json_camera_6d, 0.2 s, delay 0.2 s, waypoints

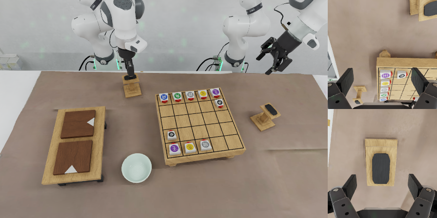R -170 -177 1035, -6 61 79, 29 77 -57, 80. L 419 -181 905, -44 58 69, 17 80 -57, 87. Camera 873, 2 -59 -81
{"right": {"position": [-0.170, -0.177, 1.035], "rotation": [0.956, -0.195, 0.217, 0.286, 0.769, -0.571], "gripper": 0.080}, "left": {"position": [0.419, -0.181, 0.905], "rotation": [0.882, 0.133, 0.451, 0.169, 0.805, -0.569], "gripper": 0.087}}

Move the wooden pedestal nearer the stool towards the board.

{"right": {"position": [-0.169, -0.182, 1.033], "rotation": [0.963, -0.205, 0.175, 0.269, 0.781, -0.564], "gripper": 0.080}, "left": {"position": [0.419, -0.181, 0.904], "rotation": [0.883, 0.143, 0.447, 0.160, 0.804, -0.573], "gripper": 0.088}}
